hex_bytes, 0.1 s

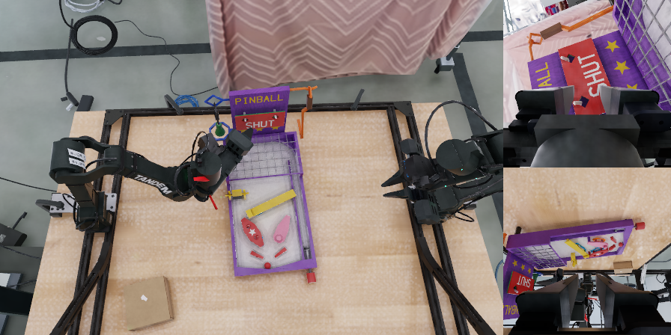R 300 778 313, -72 70 -1, 1 -1 -100, 21. L -24 819 487, 55 9 83, -31 95 10, 33. Camera 997, -2 90 43, 100 2 0

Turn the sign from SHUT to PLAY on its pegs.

800800800800800800BF281F7F582C8457EF6FA920
